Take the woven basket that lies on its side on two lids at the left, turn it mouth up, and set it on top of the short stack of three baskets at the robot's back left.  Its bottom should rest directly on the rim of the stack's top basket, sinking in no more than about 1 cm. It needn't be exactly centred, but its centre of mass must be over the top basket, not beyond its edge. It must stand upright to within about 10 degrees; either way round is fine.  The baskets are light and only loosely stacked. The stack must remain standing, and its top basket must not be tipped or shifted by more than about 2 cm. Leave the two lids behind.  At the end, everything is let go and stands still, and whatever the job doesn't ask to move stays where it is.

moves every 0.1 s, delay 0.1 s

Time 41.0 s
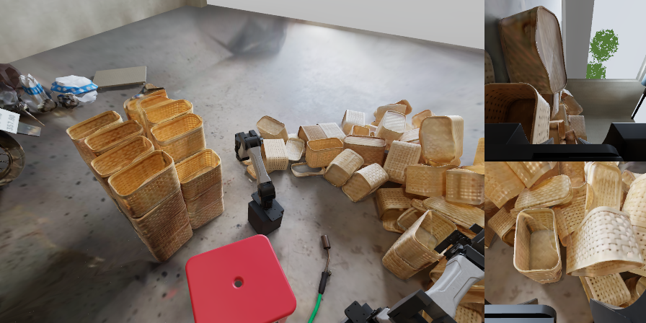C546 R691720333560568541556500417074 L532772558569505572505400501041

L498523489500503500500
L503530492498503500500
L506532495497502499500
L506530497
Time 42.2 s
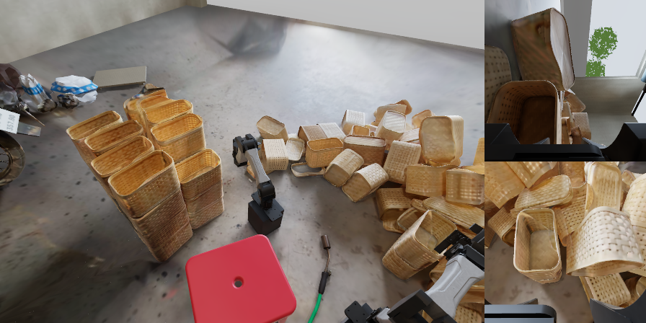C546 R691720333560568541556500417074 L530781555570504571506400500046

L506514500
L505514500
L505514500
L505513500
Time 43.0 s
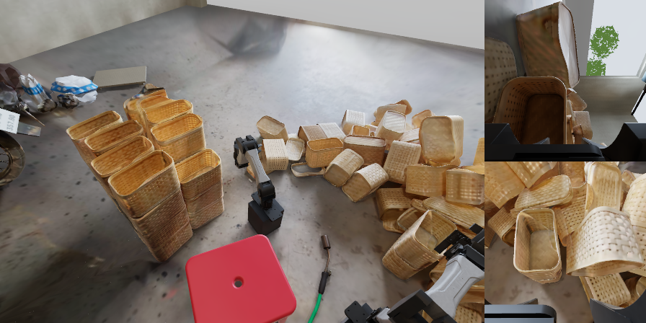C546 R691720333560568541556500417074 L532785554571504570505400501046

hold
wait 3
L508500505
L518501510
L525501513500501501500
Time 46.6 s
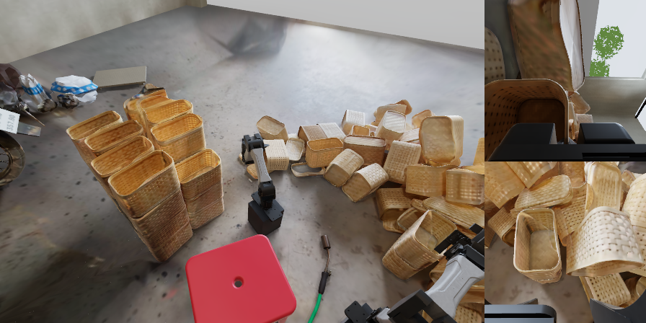C546 R691720333560568541556500417074 L546784561571508570506400505003

L488452501506500501497
L489463501506500501497
L490476500504500500497
L492483499
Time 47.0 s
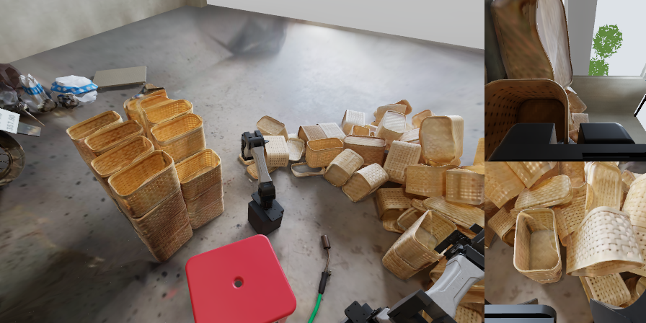C546 R691720333560568541556500417074 L545776561571507570507400503003

L492483499503500500497
L492482499504500500497
L493483499504500500497
L495484501504500500497
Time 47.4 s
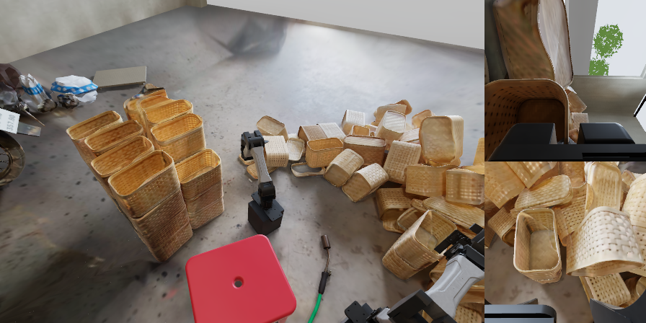C546 R691720333560568541556500417074 L544775561572507569506400504003

L498487501503500500497
L501492501
L501497500
hold
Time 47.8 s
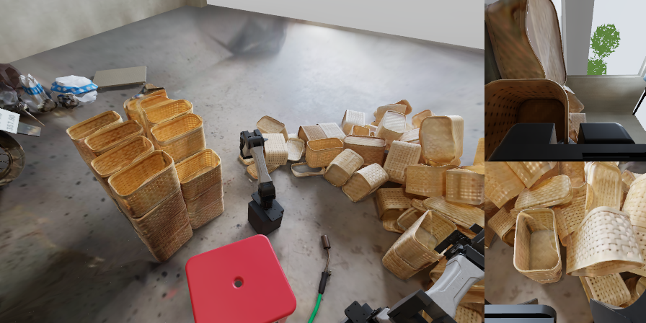C546 R691720333560568541556500417074 L543771561571505570506400501003

L501502499
L501502500
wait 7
L496499494500500505497
L492496487500500509497
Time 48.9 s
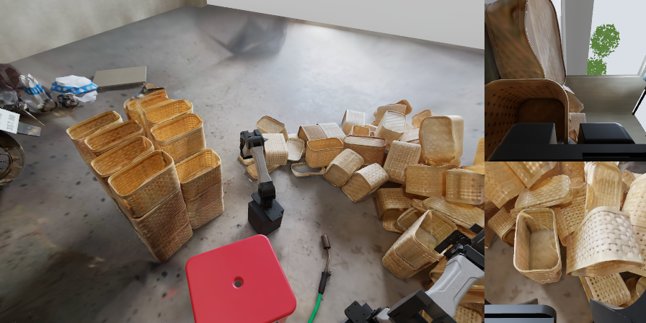C546 R691720333560568541556500417074 L543771561571505570507400501003

L486490475500501516497
L479484469501502521497
L482487477501502518497
L483492474500503519497
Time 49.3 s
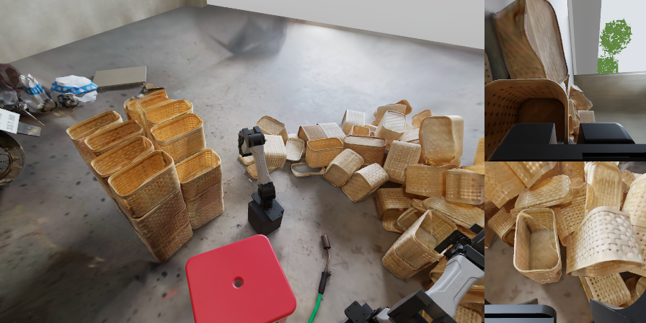C546 R691720333560568541556500417074 L538766555570515570520402501003

L485501467497503521497
L490509468494503516497
L489506465495503518497
L483504464496503521497
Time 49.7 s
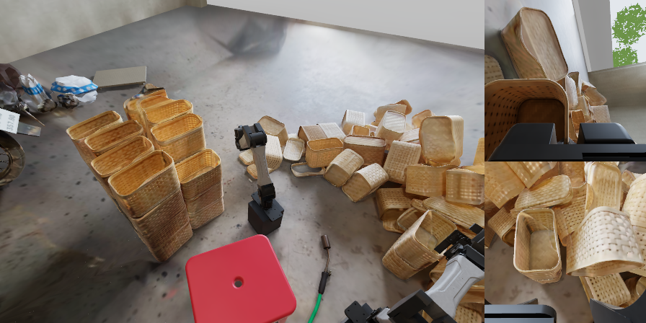C546 R691720333560568541556500417074 L533761548567526569538407498003

L480505457495502524497
L478504455495502527497
L479510454495503527497
L480517453494503527497
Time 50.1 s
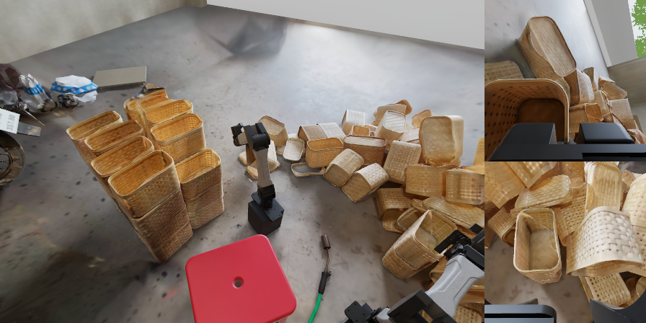C546 R691720333560568541556500417074 L526757538560540570558419497003

L480525453493503527497
L480528453493503528497
L479530455494504528497
L478531458495504529497
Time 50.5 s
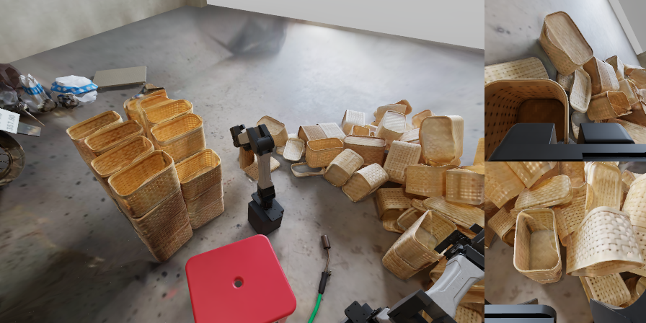C546 R691720333560568541556500417074 L520760526548556567577436498003

L477532460496504529497
L476532461496503530497
L475531463497503530497
L473529465498503530497
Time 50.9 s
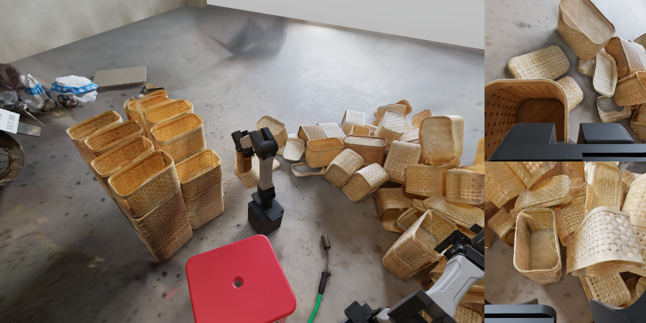C546 R691720333560568541556500417074 L515768514534569564591458498003

L470527468500503531497
L468526470500504532497
L471529477501503528497
L475530485501503523497
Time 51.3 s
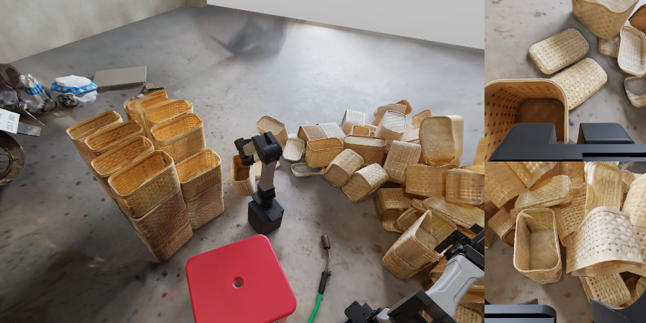C546 R691720333560568541556500417074 L509776502517577562598482496003

L478528492501503518497
L482525499501502513497
L486523502501502510497
L490521502501502507497
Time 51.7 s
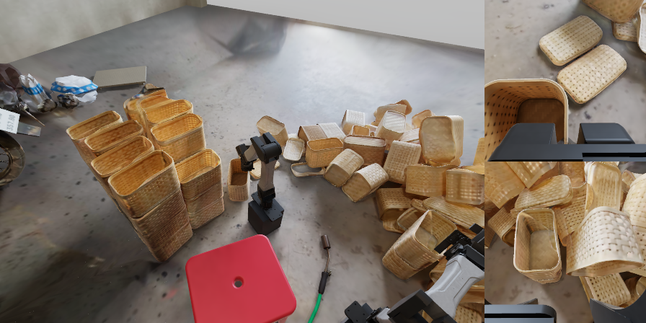C546 R691720333560568541556500417074 L505784499507578562600495495003

L492518500501502506497
L494516500500502505497
L494515499500502504497
L495512499499502504497
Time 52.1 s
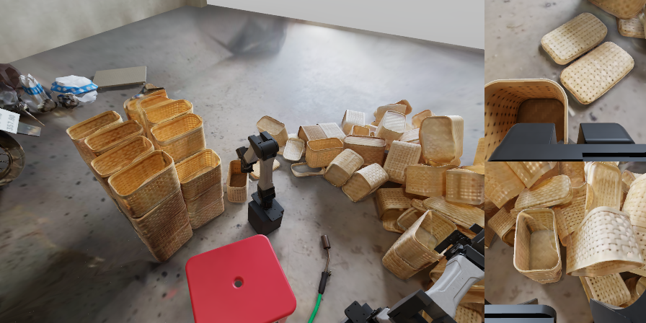C546 R691720333560568541556500417074 L504788499505578563600498494003

L496512498499502503497
L497513497499501503497
L497515496498501503497
L498514494497501502497
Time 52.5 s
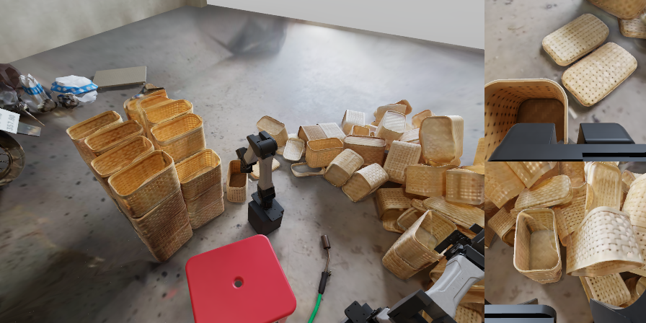C546 R691720333560568541556500417074 L503789500504577564600499494003

L498510495498502502497
L497508496498502502497
L497507496498502502497
L498508495498502502497
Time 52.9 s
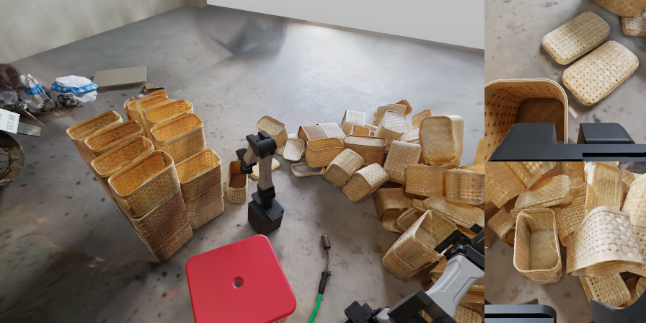C546 R691720333560568541556500417074 L503791500504577564600499494003

L499508495498502502497
L499507496498501502497
L499504496
L498502498
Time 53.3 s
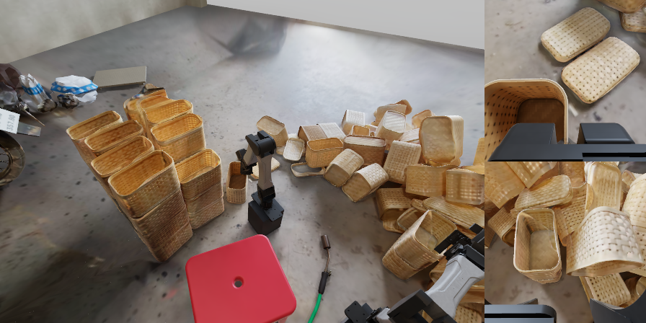C546 R691720333560568541556500417074 L503792499504578563600500493003

hold
hold
hold
hold
